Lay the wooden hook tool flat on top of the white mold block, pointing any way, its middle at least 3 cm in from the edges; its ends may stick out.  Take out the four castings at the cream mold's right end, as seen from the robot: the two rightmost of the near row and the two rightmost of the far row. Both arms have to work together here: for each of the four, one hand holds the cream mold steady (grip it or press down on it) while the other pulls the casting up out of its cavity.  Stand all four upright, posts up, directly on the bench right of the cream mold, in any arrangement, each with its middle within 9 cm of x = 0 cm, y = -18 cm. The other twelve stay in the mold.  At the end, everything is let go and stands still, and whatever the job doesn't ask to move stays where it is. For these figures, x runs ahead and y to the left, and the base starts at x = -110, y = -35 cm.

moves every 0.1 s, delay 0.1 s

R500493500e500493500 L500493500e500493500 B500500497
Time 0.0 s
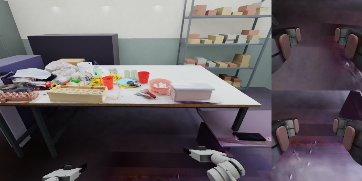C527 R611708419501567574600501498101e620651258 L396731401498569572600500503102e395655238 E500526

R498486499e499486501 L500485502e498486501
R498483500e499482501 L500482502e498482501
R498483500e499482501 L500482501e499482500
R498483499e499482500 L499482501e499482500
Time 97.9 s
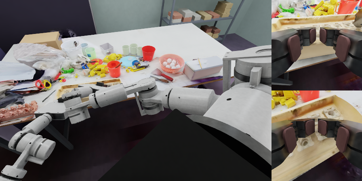C547 R448676423515567573596507473014e513602350 L398669397504547588600499496022e389628218 E458548

R500502499
hold
hold
hold
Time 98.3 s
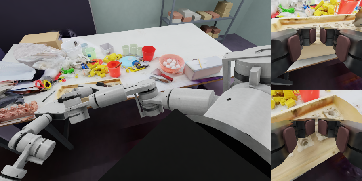C547 R448676423515567573596507473014e514603349 L398669397504547588600499496022e389628218 E458548

R501500501
R501499501
R500499501
R500498501
R501498500
R500498500
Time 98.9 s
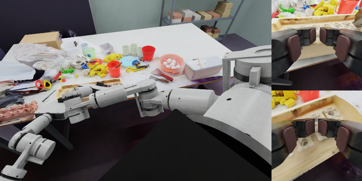C547 R449676423516567573596507473014e514603350 L398669397504547588600499496022e389628218 E458548

R500498501
R500498500
R500496500
R500495501
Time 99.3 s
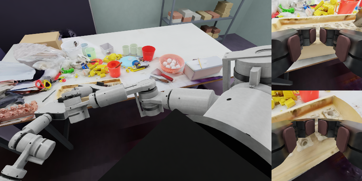C547 R449676423516567573596507473014e514603350 L398669397504547588600499496022e389628218 E458548

R500495500e500504496
R500495500e500505496
R500497499
R501496500
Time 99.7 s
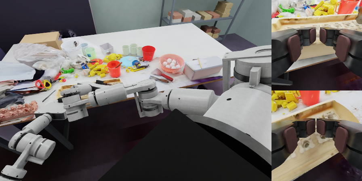C547 R449673423516567573596507473014e514603350 L398669397504547588600499496022e389628218 E458548

R501497500
R500500500
R500500500
hold
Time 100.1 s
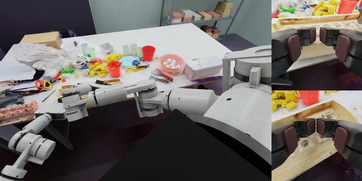C547 R449672423516567573596507473014e514603350 L398669397504547588600499496022e389628218 E458548

hold
R500494502501494500514
R498489502503489501514
R500494503502493501500
R501499502502490500500
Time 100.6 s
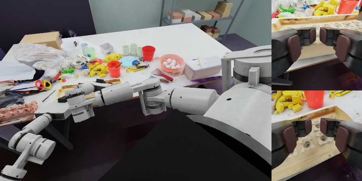C547 R448668424507565576598508483028e523607356 L398669397504547588600499496022e389628218 E458548

R500500502504484500500
R502502503505482501500e548526518
R502502503505482501500e551524516
R503504502504483500500
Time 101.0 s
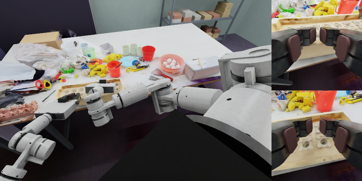C547 R447667424489560579599509507027e537613363 L398669397504547588600499496022e389628218 E458548

R503503504504483500500
R503502505504483501500
R503502505505483501500
R503502505505483500500
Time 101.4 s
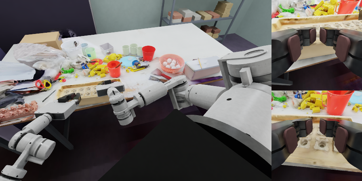C547 R446668425466555577593509535027e559616371 L398669397504547588600499496022e389628218 E458548

R504503505504483500500e560499509
R504502506505483501500e561497505
R505503506505483501500
R505502507505483500500
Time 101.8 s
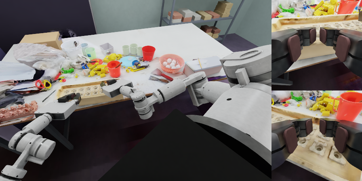C547 R445668425442548566577507563027e586613375 L398669397504547588600499496022e389628218 E458548

R506503507505484500500
R505503506503491500500e530494497
R504504507501497499500e512504494
R500503503
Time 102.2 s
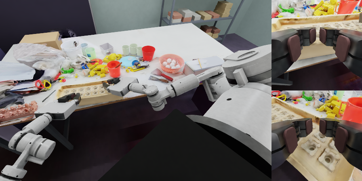C547 R446670427433546559567503574027e601608376 L398669397504548588600499496022e389628218 E458548

R499502501501499500500
R499502502
R499502501500499501500
R499501501
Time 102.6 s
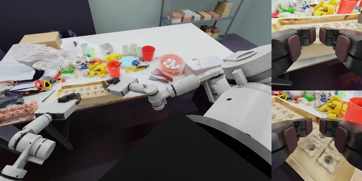C547 R445671426431545557565503576027e602608375 L398669397504548588600499496022e389628218 E458548

R501502502
R500502501
R499502501
R499502501e501508494
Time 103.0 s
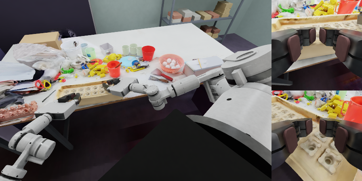C547 R445671427431545557565503576027e602609375 L398669397504548588600499496022e389628218 E458548

R500502501e501508494
R500503500
R500503500
hold
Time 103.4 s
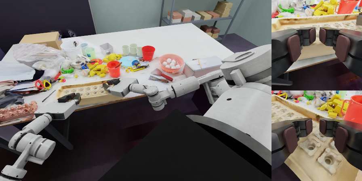C547 R445673427431545557565503576027e603610374 L398669397504548588600499496022e389628218 E458548

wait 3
R499500501
R499502501
R499503501
R499502501
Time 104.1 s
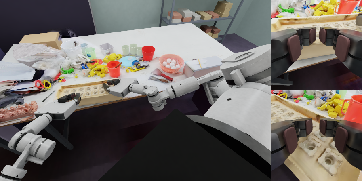C547 R445673428431545557565503576027e602611373 L398669397504548588600499496022e389628218 E458548

R499502500
R499503500
R500503500
R500502500
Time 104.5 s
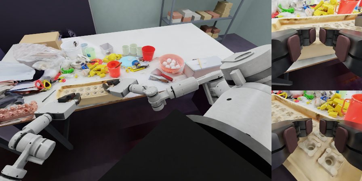C547 R445674428431545557565503576027e602611373 L398669397504548588600499496022e389628218 E458548

R500503500e500506495
R499503500e500507495
R500503499
R500502500
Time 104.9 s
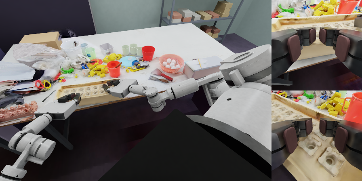C547 R445675428431545557565503576027e602613372 L398669397504548588600499496022e389628218 E458548

R500502500
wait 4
R499501500
R499502500
R500501501500500500493
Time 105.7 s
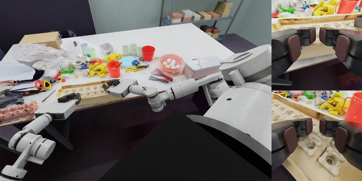C547 R444675428431545557565503576027e602613372 L398669397504548588600499496022e389628218 E458548

R500501501500500500493
hold
R500501501
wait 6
R500500499500500500506
R500500499500500500506
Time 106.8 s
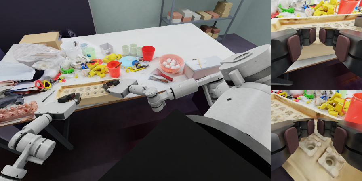C547 R444675428431545557565503576022e602613372 L398669397504548588600499496022e389628218 E458548

R501501499
R502500498
R502500498
R501501499
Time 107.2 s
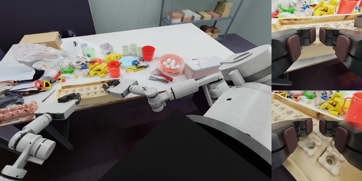C547 R445675427431545557565503576026e602613372 L398669397504548588600499496022e389628218 E458548

hold
R500501500500500500496
hold
hold
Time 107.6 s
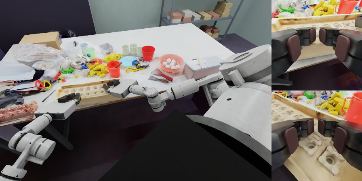C547 R445675427431545557565503576020e602613371 L398669397504548588600499496022e389628218 E458548

R500501500e500506496
Re500505496
R500502499
hold
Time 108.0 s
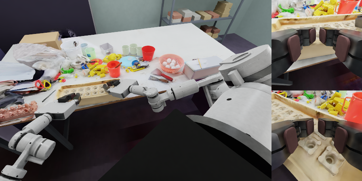C547 R445675427431545557565503576021e603614371 L398669397504548588600499496022e389628218 E458548

hold
hold
hold
hold
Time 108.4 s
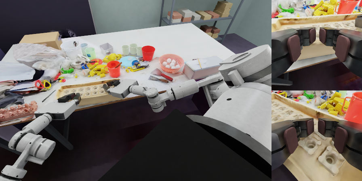C547 R445675427431545557565503576021e603614371 L398669397504548588600499496022e389628218 E458548

hold
R499501501
hold
R499500501500500500494
R499501501500500500494
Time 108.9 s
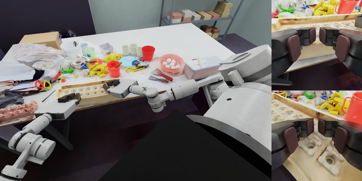C547 R445675428431545557565503576016e603614371 L398669397504548588600499496022e389628218 E458548

R499501501
R498501501
hold
hold
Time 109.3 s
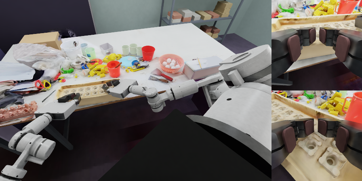C547 R444676428431545557565503576015e602614371 L398669397504548588600499496022e389628218 E458548

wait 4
R500499500
R500498500
R500498500
R500497500
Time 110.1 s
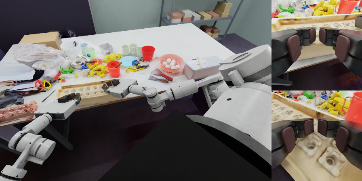C547 R444676428431545557565503576015e602614371 L398669397504548588600499496022e389628218 E458548

hold
hold
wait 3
R499499501
R499498501
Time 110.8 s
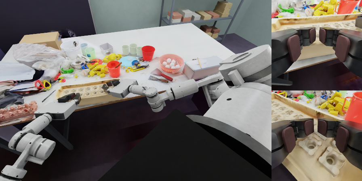C547 R444675428431545557565503576015e602614371 L398669397504548588600499496022e389628218 E458548

R500498501
hold
hold
hold
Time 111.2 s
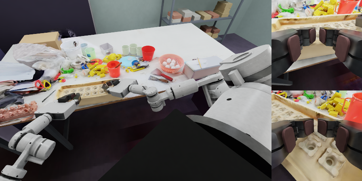C547 R444675428431545557565503576015e602614371 L398669397504548588600499496022e389628218 E458548

hold
R500498500
R500497500
R500496500
R500496500
R500494500
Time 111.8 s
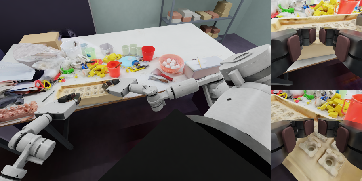C547 R444673428431545557565503576015e602613372 L398669397504548588600499496022e389628218 E458548

R499493500
R499493500
R500492500
R500492500e501504497
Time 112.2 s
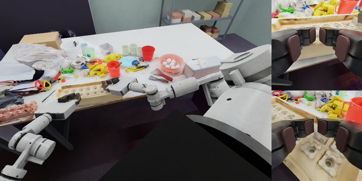C547 R444670428431545557565503576015e602612372 L398669397504548588600499496022e389628218 E458548

R500493500e501505496
R500494499
R500493500
R500496500
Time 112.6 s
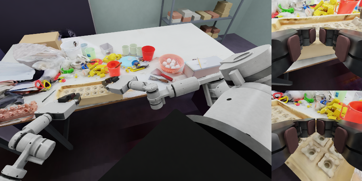C547 R444667428431545557565503576015e603613372 L398669397504548588600499496022e389628218 E458548

R500500500
R500500500
hold
hold
R502498501500505500534
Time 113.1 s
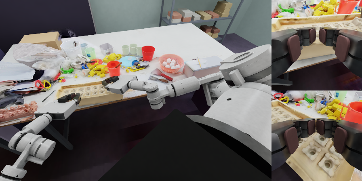C547 R444666427431545557565503576015e600614372 L398669397504548588600499496022e389628218 E458548

R503496501499510499534
R501497498498513499513
R501499498499515500500
R500500497499516500505e453529478
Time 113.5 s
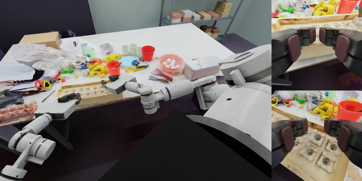C547 R447665430443547568577502563052e591618370 L398669397504548588600499496022e389628218 E458548

R500501497498516500505e451526476
R499500497498515500505
R500501498499515500500
R499500499499516500500
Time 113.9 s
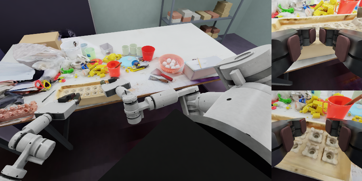C547 R449666430462548579591503542061e570627362 L398669397504548588600499496022e389628218 E458548

R499501499498516499500
R497502498499509500506
R497503498500502500505e491503492
R500504500500501500500
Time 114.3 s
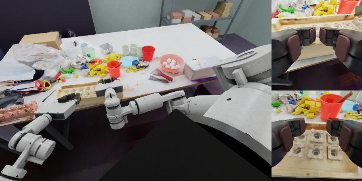C547 R449665430476549584597503525066e553628356 L398669397504548588600499496022e389628218 E458548

R501504500
R501503501499501500500
R501503501
R499502500
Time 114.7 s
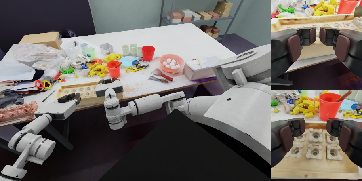C547 R449667431478550584597503524066e553628355 L398669397504548588600499496022e389628218 E458548

R499503500
R500503501
R500503501
R500503500
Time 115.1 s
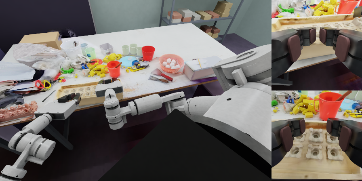C547 R449667431478550584597503524066e553629355 L398669397504548588600499496022e389628218 E458548

R500503500
R500503501
R500504501
R500503500
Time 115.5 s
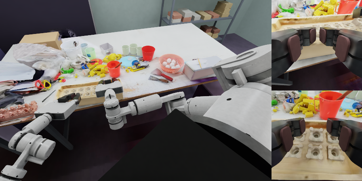C547 R449669431478550584597503524066e553629355 L398669397504548588600499496022e389628218 E458548

hold
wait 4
R500503500
R500506499
R501506499
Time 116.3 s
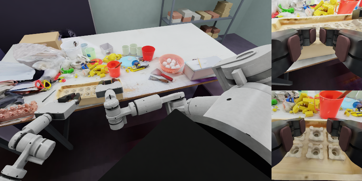C547 R449670431478550584597503524066e553629354 L398669397504548588600499496022e389628218 E458548

R501505499
R501504499500501500495
R500504500500501500495
R500504500
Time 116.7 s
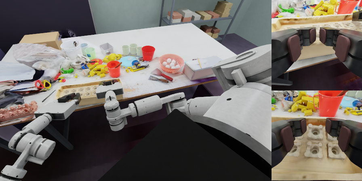C547 R449672431479550584597503523060e553629354 L398669397504548588600499496022e389628218 E458548

R500503500
R500503500
R500503500
R500503500
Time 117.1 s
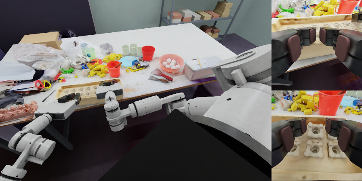C547 R449673431479550584597503523060e553629353 L398669397504548588600499496022e389628218 E458548

R500503499
R500503499
R500503500
R500502501500500500491
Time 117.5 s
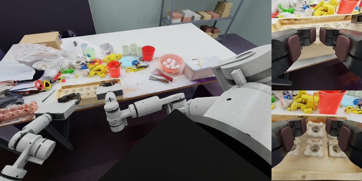C547 R449674431479550584597503523060e553630353 L398669397504548588600499496022e389628218 E458548

R500501501500500500491
R500501501500500500495
hold
R500501501500500500505
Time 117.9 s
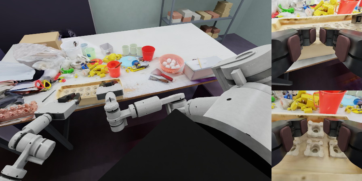C547 R449674431479550584597503523046e553630353 L398669397504548588600499496022e389628218 E458548

R500501502
hold
R499501501
hold
hold
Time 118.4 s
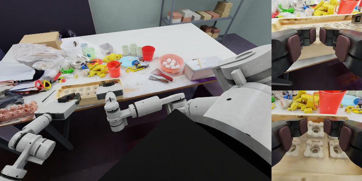C547 R449674432479550584597503523041e554630353 L398669397504548588600499496022e389628218 E458548

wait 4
R500501501500500500496
hold
R500499501501500500507
R500498502
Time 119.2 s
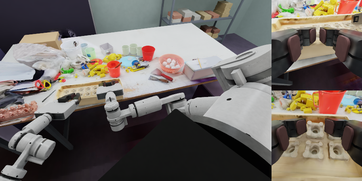C547 R449675432479550584597503523036e554630353 L398669397504548588600499496022e389628218 E458548

R500497501500500500508
R499496501
R500495501500500500507
R500495500
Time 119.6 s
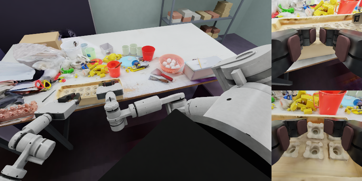C547 R449674432479549584597503523034e553629354 L398669397504548588600499496022e389628218 E458548

R500495500500500500506
R500495500
R500492501500500500507
R500489501
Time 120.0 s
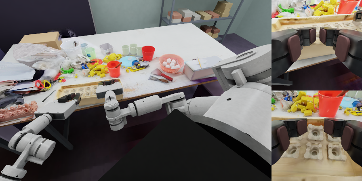C547 R449671432479550584597502523033e553629354 L398669397504548588600499496022e389628218 E458548

R500488500
R499488500
R499488500
R500488500
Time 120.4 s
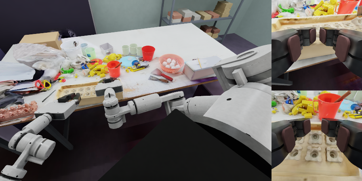C547 R449666432479549584597502523033e552628355 L398669397504548588600499496022e389628218 E458548

R500500500
R500500500
R501498500
hold
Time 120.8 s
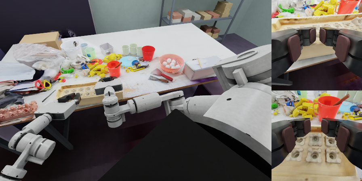C547 R449664432479549584597503523033e552627355 L398669397504548588600499496022e389628218 E458548

hold
hold
R500502500500500500518
R500503500500500500518
R500505501500500500508
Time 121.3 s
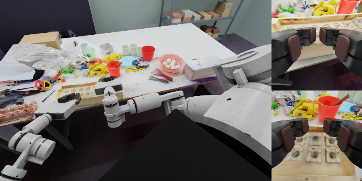C547 R449664432479549584597503523049e552628355 L398669397504548588600499496022e389628218 E458548

R500506501
R500507501
R500508501
R500508501
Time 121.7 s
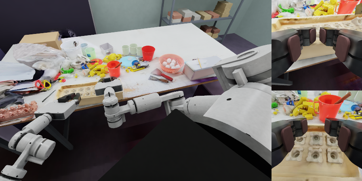C547 R449666432478549584597503523054e552628355 L398669397504548588600499496022e389628218 E458548

R500506501
R500506500
R500506500
R500506501
